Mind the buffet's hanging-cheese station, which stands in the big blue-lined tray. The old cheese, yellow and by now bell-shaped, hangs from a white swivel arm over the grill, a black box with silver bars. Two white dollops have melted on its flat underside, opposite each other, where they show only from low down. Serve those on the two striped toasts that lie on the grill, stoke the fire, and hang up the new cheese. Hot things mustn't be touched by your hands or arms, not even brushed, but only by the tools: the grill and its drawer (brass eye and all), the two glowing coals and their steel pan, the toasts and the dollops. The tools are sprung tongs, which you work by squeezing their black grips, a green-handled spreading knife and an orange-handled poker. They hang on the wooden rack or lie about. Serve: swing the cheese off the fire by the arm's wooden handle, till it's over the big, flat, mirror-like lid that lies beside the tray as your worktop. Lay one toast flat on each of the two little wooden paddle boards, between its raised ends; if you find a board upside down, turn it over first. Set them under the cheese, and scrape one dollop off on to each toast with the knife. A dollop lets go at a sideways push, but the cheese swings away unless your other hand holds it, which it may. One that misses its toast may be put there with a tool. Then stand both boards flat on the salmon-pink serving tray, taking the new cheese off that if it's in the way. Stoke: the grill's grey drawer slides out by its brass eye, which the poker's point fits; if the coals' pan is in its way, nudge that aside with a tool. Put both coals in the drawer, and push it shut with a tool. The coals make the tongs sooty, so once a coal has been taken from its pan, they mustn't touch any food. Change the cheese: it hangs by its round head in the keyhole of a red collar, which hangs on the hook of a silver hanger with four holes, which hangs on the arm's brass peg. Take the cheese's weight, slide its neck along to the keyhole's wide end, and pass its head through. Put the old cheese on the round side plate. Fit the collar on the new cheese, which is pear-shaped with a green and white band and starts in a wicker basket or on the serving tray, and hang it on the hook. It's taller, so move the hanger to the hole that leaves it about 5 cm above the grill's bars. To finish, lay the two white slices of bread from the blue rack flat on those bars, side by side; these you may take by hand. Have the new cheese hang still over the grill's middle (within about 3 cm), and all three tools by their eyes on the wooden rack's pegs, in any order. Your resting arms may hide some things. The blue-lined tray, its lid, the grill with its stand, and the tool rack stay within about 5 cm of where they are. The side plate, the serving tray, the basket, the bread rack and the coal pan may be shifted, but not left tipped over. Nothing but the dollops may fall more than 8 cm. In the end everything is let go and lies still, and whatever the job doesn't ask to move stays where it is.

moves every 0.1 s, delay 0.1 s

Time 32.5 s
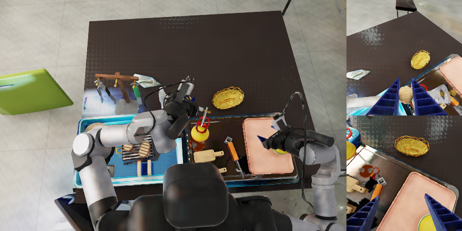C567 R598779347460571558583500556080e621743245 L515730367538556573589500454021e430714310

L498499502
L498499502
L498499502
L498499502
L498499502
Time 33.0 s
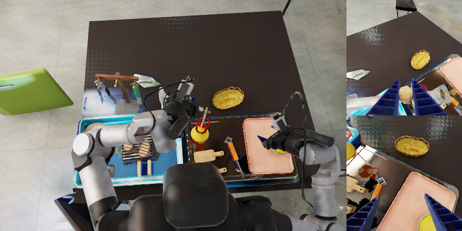C567 R598779347460571558583500556080e621743245 L515730367538556573589500454021e430714310

L498499502
L498499502
L498499502
L498499502
L499499505
L499499507
L500500508
L501500508
L500499505
L500499505
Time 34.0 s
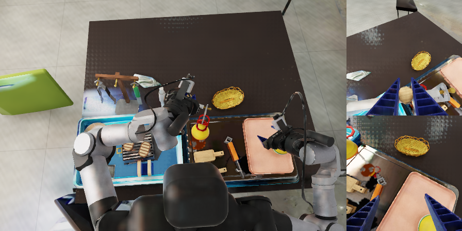C567 R598779347460571558583500556080e621743245 L516730369538556573589500454021e431714311

L500500506
L500500505
L500499503
L499499502
hold
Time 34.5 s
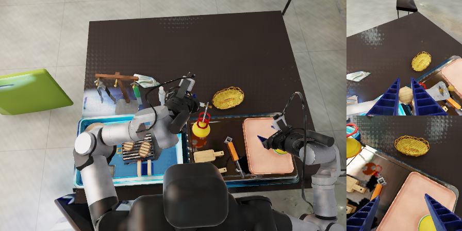C567 R598779347460571558583500556080e621743245 L516730370538556573589500454022e432713311

hold
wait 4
L499500501500499500529
L499500501500499500529
L500500500500500500520
hold
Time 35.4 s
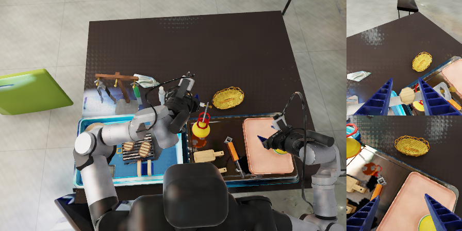C567 R598779347460571558583500556080e621743245 L516730371537556574589500455050e432713311

hold
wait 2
L499488497
L497476494
L488470492502499500500
L481473490503498500500
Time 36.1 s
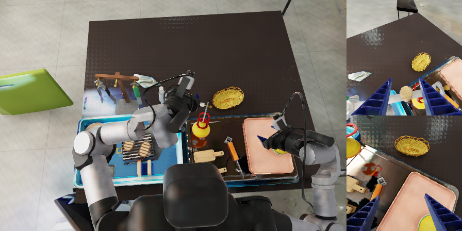C567 R598779347460571558583500556080e621743245 L513722369537556574589500455050e430710310

L474483490503497499509
L469491490504497498509
L466498490504497499508
L466498490504497499500
L466502493503496499500
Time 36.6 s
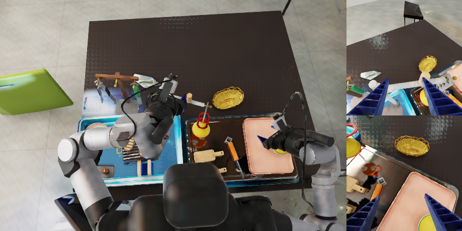C567 R598779347460571558583500556080e621743245 L498717364534549580592501460061e417709305

L465506495503496499500e467504479
L467511499504497499500e467508476
L468515502504497499500
L470520504503497499500
L472522506502497499500
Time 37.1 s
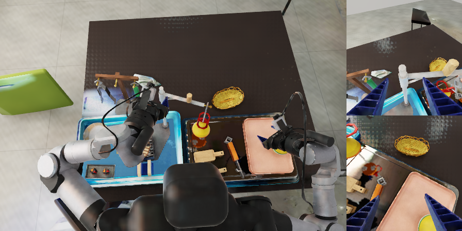C567 R598779347460571558583500556080e621743245 L481722364530542585594502466062e402714293

L473524507502497499500
L473525508502497499500
L473526508502497500500
L473525508502497500500
L474525507502498499500
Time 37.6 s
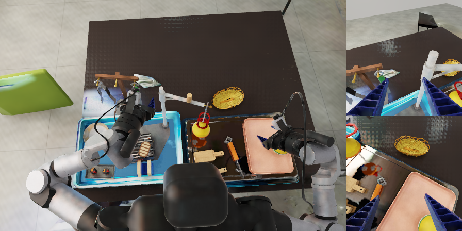C567 R598779347460571558583500556080e621743245 L467733369526537589596503471062e393721280

L473525508502497499500
L471526508502497499500e492517476
L472525508502497499500e493518477
L472526508501496499505
L473525509501497499505
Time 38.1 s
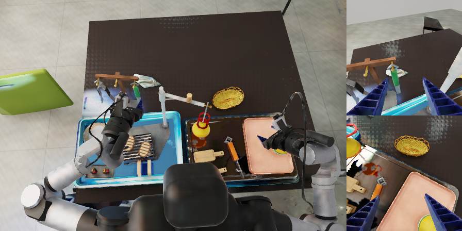C567 R598779347460571558583500556080e621743245 L454745373523532592597503475064e388728268

L473525509502497499500
L472525509502496499500
L473526508502497498500
L472525508502497499500
L471526508502496499500
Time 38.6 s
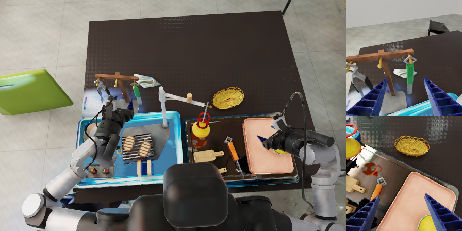C567 R598779347460571558583500556080e621743245 L440757378519527594598503480066e388735260

L472525509502497499500
L472525508502497499500
L471524509502496499500e508522490
L472525508502496498505
L471524508502497498505
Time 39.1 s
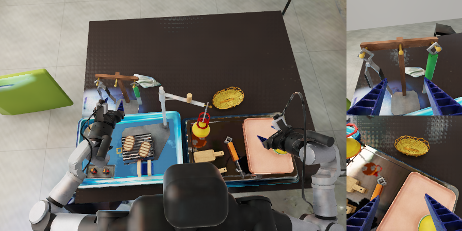C567 R598779347460571558583500556080e621743245 L427768383515522596599501485068e391744255

L471525508502497499500
L472524509502496500500
L483516505
L485513504501498499500
L484512505502499499500
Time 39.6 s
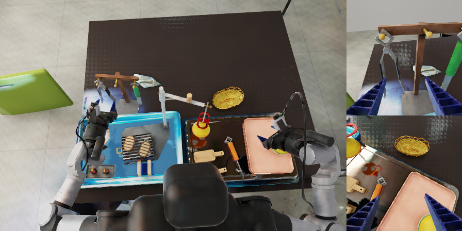C567 R598779347460571558583500556080e621743245 L417777387512518598599501488071e395751254

L483514505501498499500
L488509504
L492506503501499500500
L492505503
L493506503501499500500
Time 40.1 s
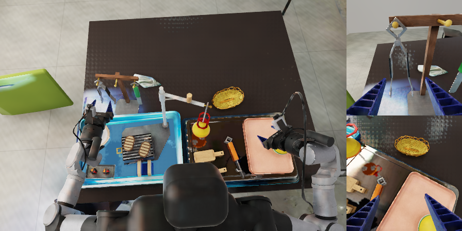C567 R598779347460571558583500556080e621743245 L411783388510517598600500490071e397755255

L494504503
L495504502501499499500
L495503502
L495504502
L495502502
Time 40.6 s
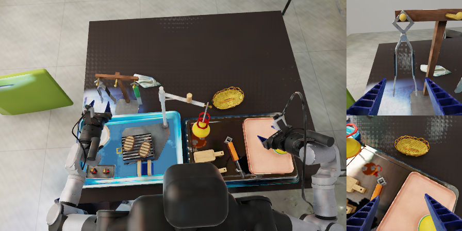C567 R598779347460571558583500556080e621743245 L408785389509515598600500491071e399756255

L497501501
hold
hold
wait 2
L502503512
L504505524501499500500
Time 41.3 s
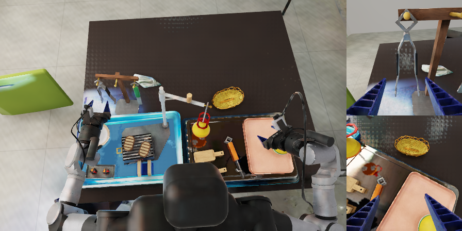C567 R598779347460571558583500556080e621743245 L407786391509515598600500491071e400757258

L506506528
L505507528
L502506524
L501505520
L500503511500500500494
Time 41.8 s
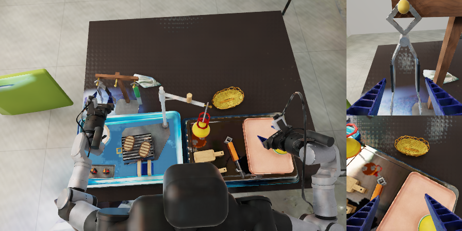C567 R598779347460571558583500556080e621743245 L409789404508514599600500492071e406758269

L501501504500500500494
L500501500499500500489
L500501500499500500489
L500499500500500500489
L500499500500500500489
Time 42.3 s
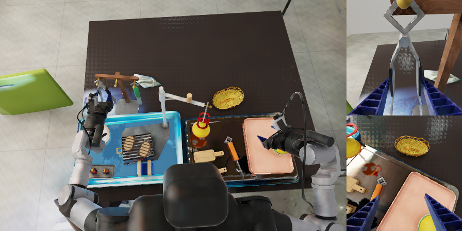C567 R598779347460571558583500556080e621743245 L409789405508515599600500492054e406757272

L500500500500500500489
L500500500500500500490
L499500500500499500494
hold
hold
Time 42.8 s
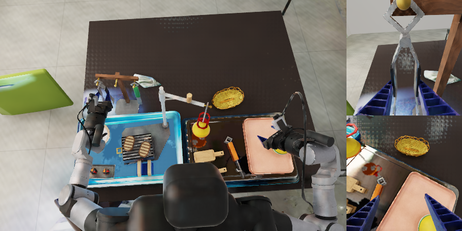C567 R598779347460571558583500556080e621743245 L409789405508515599600500492041e406757272

hold
hold
L500496498
L500491496
L499492490
L500497485
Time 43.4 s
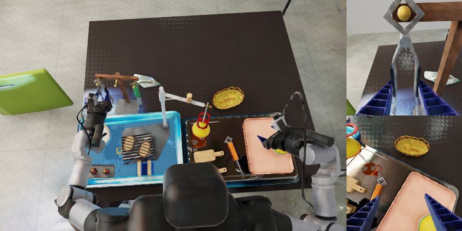C567 R598779347460571558583500556080e621743245 L409786403507514599600501492041e405757270

L498500485
L499499492
L499499494
L499499493
L498499493
